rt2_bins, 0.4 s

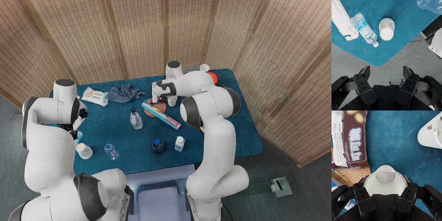R 597 -116 69, -1 -1 -100, 9 -100 1, 66. L 264 436 278, -30 31 -90, -71 -70 -1, 70. Camera -142 -26 1190, 50 -3 -87, -5 -100 1

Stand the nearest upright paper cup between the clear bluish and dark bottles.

0 128 128 129 128 128 128 57 128 128 128 128 128 128 46
